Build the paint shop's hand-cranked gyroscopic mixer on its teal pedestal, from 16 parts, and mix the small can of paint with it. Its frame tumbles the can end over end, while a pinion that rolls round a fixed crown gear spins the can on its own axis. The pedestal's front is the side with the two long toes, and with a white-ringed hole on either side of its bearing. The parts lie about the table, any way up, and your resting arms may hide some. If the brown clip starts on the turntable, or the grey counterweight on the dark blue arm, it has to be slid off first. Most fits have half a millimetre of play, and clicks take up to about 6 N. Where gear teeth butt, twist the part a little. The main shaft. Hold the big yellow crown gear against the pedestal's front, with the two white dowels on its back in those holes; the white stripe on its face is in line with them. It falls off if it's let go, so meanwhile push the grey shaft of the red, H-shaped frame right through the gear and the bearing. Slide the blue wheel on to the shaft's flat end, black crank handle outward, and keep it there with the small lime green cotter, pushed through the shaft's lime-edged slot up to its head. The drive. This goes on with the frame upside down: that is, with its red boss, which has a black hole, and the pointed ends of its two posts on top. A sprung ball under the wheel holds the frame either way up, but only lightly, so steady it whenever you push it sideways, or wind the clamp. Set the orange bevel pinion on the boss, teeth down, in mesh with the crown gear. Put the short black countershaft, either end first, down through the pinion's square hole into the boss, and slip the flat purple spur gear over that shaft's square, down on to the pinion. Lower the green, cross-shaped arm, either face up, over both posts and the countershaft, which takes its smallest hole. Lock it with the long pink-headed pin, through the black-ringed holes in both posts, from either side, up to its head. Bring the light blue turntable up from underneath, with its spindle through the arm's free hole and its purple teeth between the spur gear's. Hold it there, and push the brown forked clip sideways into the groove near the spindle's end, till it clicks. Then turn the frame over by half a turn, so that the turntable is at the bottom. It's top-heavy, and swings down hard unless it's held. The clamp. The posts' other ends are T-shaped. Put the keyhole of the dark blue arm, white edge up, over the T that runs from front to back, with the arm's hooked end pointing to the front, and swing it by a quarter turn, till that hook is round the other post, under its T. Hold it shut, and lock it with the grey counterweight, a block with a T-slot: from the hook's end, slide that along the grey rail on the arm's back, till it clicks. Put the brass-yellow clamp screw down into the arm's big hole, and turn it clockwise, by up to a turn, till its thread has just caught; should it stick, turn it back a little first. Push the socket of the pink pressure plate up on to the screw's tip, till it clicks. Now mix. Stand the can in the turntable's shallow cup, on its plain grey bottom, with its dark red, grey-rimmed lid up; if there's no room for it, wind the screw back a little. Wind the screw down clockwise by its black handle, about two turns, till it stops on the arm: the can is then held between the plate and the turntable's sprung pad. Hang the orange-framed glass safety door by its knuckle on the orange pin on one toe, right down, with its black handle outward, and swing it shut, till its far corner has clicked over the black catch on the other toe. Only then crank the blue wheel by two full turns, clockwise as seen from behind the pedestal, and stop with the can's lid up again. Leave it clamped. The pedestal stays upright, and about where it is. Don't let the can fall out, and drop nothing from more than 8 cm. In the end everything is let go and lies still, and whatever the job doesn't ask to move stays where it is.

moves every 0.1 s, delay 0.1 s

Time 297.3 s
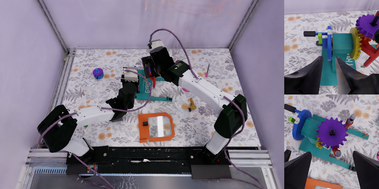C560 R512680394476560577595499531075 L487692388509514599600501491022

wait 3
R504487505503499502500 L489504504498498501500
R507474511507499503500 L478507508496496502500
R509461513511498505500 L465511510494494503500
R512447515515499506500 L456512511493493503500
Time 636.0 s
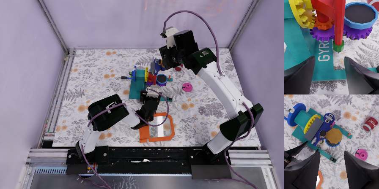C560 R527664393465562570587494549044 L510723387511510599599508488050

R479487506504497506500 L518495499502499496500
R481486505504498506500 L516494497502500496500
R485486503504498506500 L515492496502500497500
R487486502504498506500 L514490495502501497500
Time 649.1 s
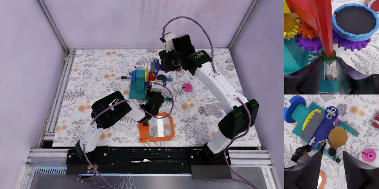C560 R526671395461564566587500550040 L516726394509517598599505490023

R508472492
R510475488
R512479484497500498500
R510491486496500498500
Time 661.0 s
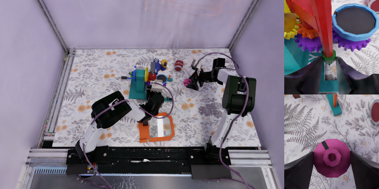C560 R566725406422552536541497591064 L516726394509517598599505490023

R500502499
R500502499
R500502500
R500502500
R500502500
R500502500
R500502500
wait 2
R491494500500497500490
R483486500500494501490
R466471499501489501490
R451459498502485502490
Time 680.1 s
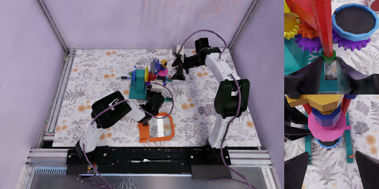C560 R537696401415550514513494599083 L516726394509517598599506490023

R504486495501497504500
R505486496501498504500
R507486497501498505500
R506486497501498505500
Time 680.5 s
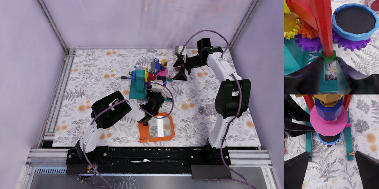C560 R540696401415551513512494599083 L516726394509517598599506490023

R503486497500498505500
R499487497500498504500
R497488497500498504500
R496489497500498504500
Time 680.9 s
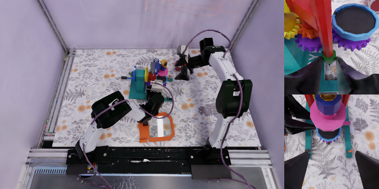C560 R541695401415550514512493599083 L516726394509517598599506490023

R496489497500498504500
R496489498500498504500
R496490498500499504500
R498494498500499503500
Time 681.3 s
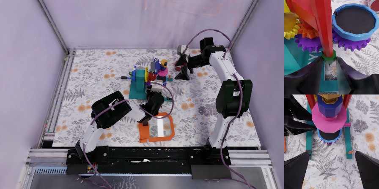C560 R541693400414549513511493599083 L516726394509517598599506490023

R499498498
hold
hold
hold
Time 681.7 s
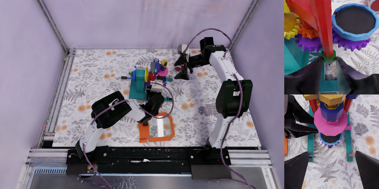C560 R540692400412547512510494599083 L516726394509517598599506490023

hold
R502500504498503497500
R503499507496506495500
R505497514493512492500
R508497520490517488500
R511497524488522487500
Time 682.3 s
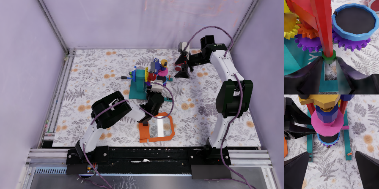C560 R541690402414549516516496599083 L516726394509517598599506490023

R514497527487526486500
R514496525487528487500
R513494526488530488500
R513492526489531491485
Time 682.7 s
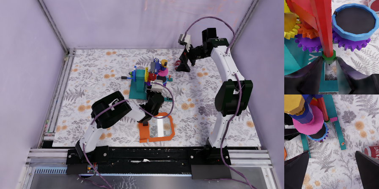C560 R545686410424559528537503593083 L516726394509517598599506490023

R513491527490532492485
R513489528492533494488
R512487529494533495500
R511497529494533496500
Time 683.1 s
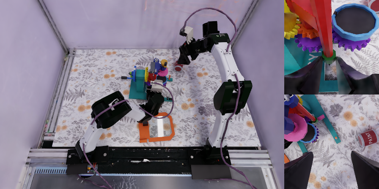C560 R549682416437566541560509579068 L516726394509517598599506490023

R510506532494533497500
R510522535492533497500
R510532539492533497500
R510536540493533497500
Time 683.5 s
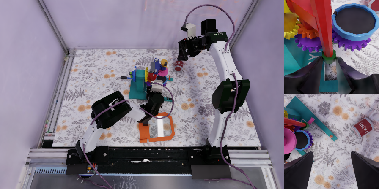C560 R552687422450572548579516559068 L516726394509517598599506490023

R510535539495533497500
R510531539498533497500
R509530538499533497500
R509532537500534497500
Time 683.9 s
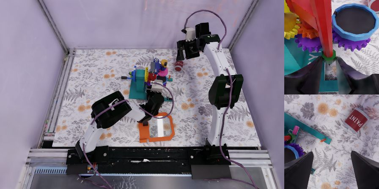C560 R555699429464578552592520535068 L516726394509517598599506490023

R510536536500534498500
R510536534501534498500
R510533531502532498500
R509527526503527498500
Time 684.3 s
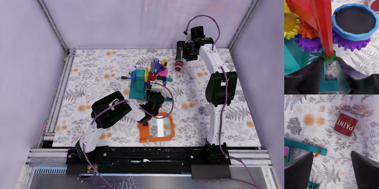C560 R557708435477580555597520511068 L516726394509517598599506490023

R507523523504524497500
R506518521505521497500
R505516519505519497500
R504516517504517497500
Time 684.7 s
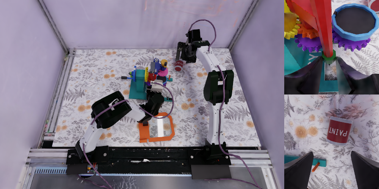C560 R558715439488581557597521492068 L516726394509517598599506490023

R504515515504515497500
R504513514504513497500
R504511513505512496500
R504510513505512496500
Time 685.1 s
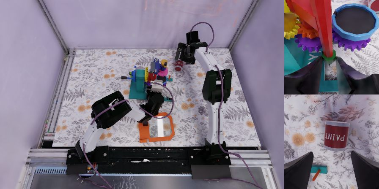C560 R559719441492581558596521484068 L516726394509517598599506490023

R503510513505512496500
R502509511504510496500
R502508510504508496500
R502505509504507496500
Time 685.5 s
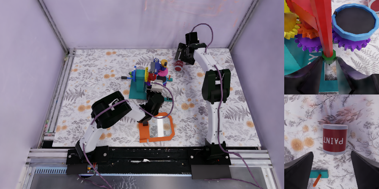C560 R560721442495581558595521478068 L516726394509517598599506490023

R502502509505506496500
R501501509505505496500
R501501509505505496500
R501502507504504496500
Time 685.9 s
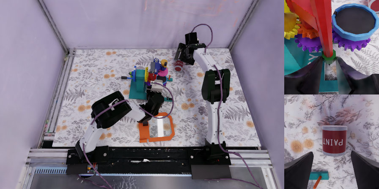C560 R560721443497580560595521476068 L516726394509517598599506490023

R502502505503504497500
R504502503501503497500
R504502501
R503501500
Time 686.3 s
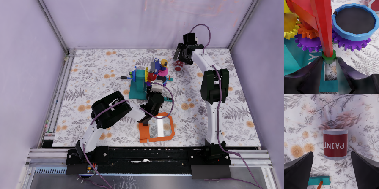C560 R560722444501579561595519474068 L516726394509517598599506490023

hold
R500498500
R500498500
R499498500
R499498500
R500498500
R500498500
R499498500
R499498500
R501505502501500503500
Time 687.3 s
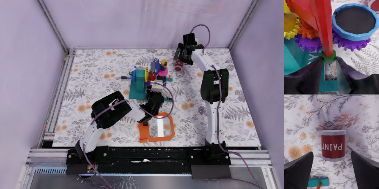C560 R560722444502579561595518473068 L516726394509517598599506490023

R503514503501500504500
R502523504501500506500
R500529504501500507500
R501530505502500507500
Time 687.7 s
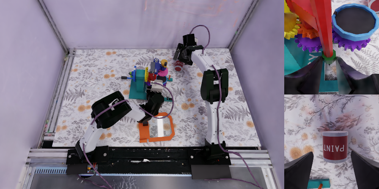C560 R559725445500578562594521474068 L516726394509517598599506490023

R503523505502500506500
R502517506503500505500
R501512507503501504500
R501512505502501503500
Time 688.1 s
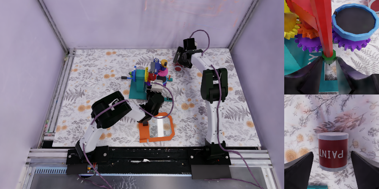C560 R559730446497578563594525475068 L516726394509517598599506490023

R501516503
R502516501
R501516501
R501515501
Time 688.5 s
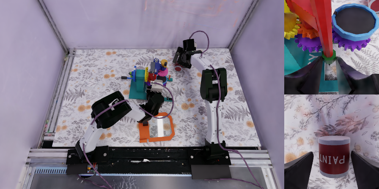C560 R559733447496578563593525474068 L516726394509517598599506490023

R501513501
R501511500
R501508499
R501507499
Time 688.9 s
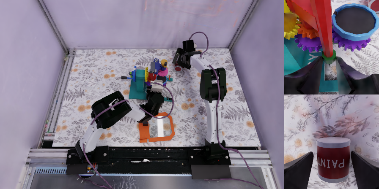C560 R559734447496577563593525474068 L516726394509517598599506490023

R501506499
R501506498
R502503499
R502501500
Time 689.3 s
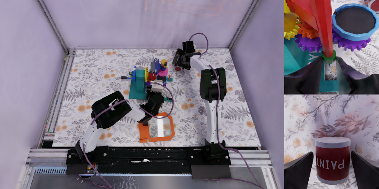C560 R559736447496578563593526474068 L516726394509517598599506490023

R502498501
R502498501
hold
hold
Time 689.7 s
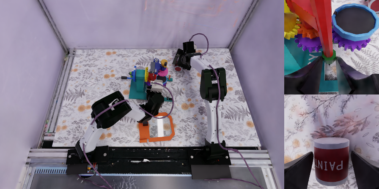C560 R559736447496577563593527474068 L516726394509517598599506490023

hold
R500499499500500500460
R500499499500499500460
R500499499500499500460
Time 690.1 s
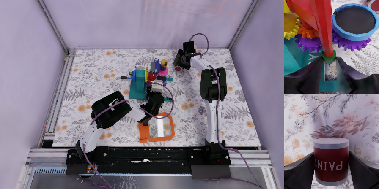C560 R559736447495577563593527474054 L516726394509517598599506490023

R500499499500500500460
R500499499500500500460
R500499499500500500460
R500490499
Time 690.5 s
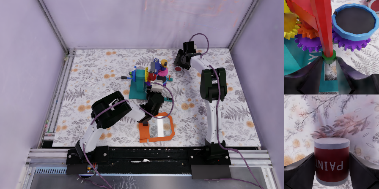C560 R559736447495577563593527474054 L516726394509517598599506490023

R500480499
R500468499
R500455498
R500447499
R499441503504500500490
R499445506506500501490
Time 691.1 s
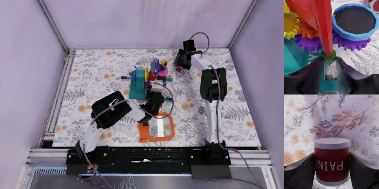C560 R559734445496581559593525473054 L516726394509517598599506490023

R499452507507500501490
R499456507507500501490
R498458509507500501490
R498457510508500501490
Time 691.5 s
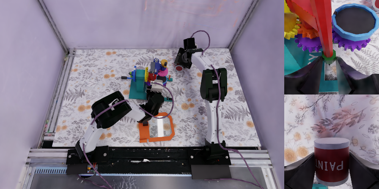C560 R560732444496582557593524472054 L516726394509517598599506490023

R498456511509500501490
R498462510508500501490
R499471506506500501490
R499484504504500500490
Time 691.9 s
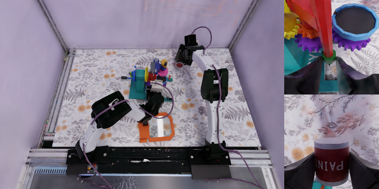C560 R559722447495578563593527474054 L516726394509517598599506490023

hold
R500509499
R500511499
R500511499
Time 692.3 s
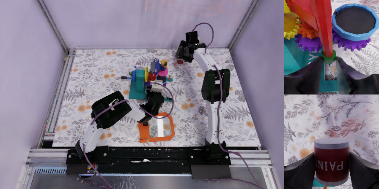C560 R559719447495576565593528475054 L516726394509517598599506490023

R499511499
R499511499
R499511499
R500510499
R500510499
R500510499
R500510499
R500508500
R500506501
R499504501
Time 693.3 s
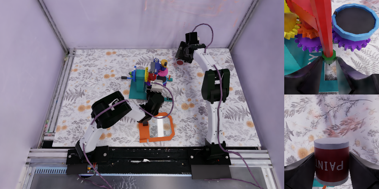C560 R559721447495577563593527474054 L516726394509517598599506490023

hold
hold
R500498501
hold
